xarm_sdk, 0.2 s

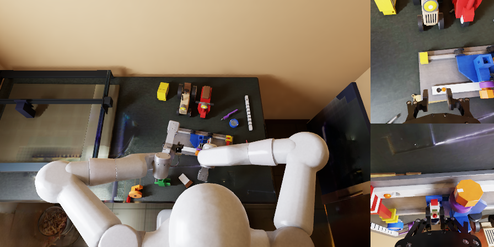R 445 -60 48, 47 -8 -88, 18 98 0, 13. L 432 105 111, 63 -14 -77, -22 -98 1, 31. Camera 36 52 1191, 42 0 -91, 0 -100 0
right.set_servo_cartesian([445.5, -60.3, 48.4, 179.7, 28.8, 169.5])
right.set_gripper_position(159)
left.set_servo_cartesian([432.3, 105.0, 111.1, 179.6, -40.1, -12.2])
left.set_gripper_position(377)

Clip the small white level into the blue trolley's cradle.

right.set_servo_cartesian([443.2, -60.3, 46.1, 180.3, 29.8, 170.2])
right.set_gripper_position(0)
left.set_servo_cartesian([432.3, 104.9, 110.9, 179.6, -40.0, -12.2])
left.set_gripper_position(379)
